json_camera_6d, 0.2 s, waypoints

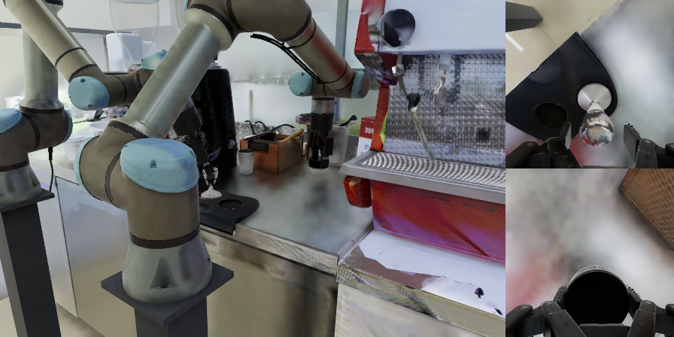R 228 -21 1238, -1 96 28, -23 -27 93, 71. L -122 -3 996, 38 86 35, -23 -28 93, 65. Camera 370, 0 -96 -28
{"right": {"position": [0.228, -0.021, 1.238], "rotation": [-0.972, 0.052, -0.227, -0.233, -0.273, 0.933], "gripper": 0.071}, "left": {"position": [-0.122, -0.003, 0.996], "rotation": [-0.897, 0.433, -0.088, -0.227, -0.281, 0.933], "gripper": 0.065}}

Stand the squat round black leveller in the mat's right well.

{"right": {"position": [0.197, -0.040, 1.197], "rotation": [-0.980, 0.043, -0.195, -0.199, -0.275, 0.940], "gripper": 0.031}, "left": {"position": [-0.136, -0.043, 0.990], "rotation": [-0.896, 0.436, -0.088, -0.227, -0.279, 0.933], "gripper": 0.064}}
